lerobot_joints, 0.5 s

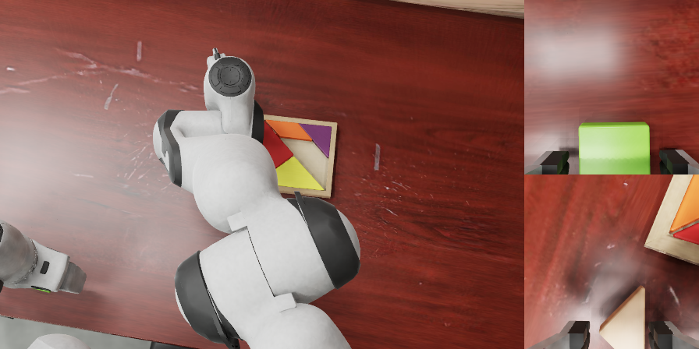R joints 41 52 -13 -96 24 159 121, 626 111 23, 21 11 -97, -87 -43 -24, 43. L joints 75 22 -20 -160 90 173 14, 234 387 19, -1 0 -100, -6 -100 0, 64. Camera 91 -64 1226, 33 6 -94, 19 -98 0
{"right_j1.pos": 40.9, "right_j2.pos": 52.0, "right_j3.pos": -12.9, "right_j4.pos": -95.5, "right_j5.pos": 23.8, "right_j6.pos": 158.8, "right_j7.pos": 121.4, "right_grip.pos": 55, "left_j1.pos": 74.6, "left_j2.pos": 21.6, "left_j3.pos": -20.1, "left_j4.pos": -159.8, "left_j5.pos": 90.4, "left_j6.pos": 172.6, "left_j7.pos": 13.5, "left_grip.pos": 82}

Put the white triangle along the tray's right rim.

{"right_j1.pos": 40.9, "right_j2.pos": 52.5, "right_j3.pos": -12.9, "right_j4.pos": -95.1, "right_j5.pos": 23.8, "right_j6.pos": 158.9, "right_j7.pos": 121.4, "right_grip.pos": 57, "left_j1.pos": 74.6, "left_j2.pos": 21.6, "left_j3.pos": -20.1, "left_j4.pos": -159.8, "left_j5.pos": 90.4, "left_j6.pos": 172.6, "left_j7.pos": 13.5, "left_grip.pos": 83}
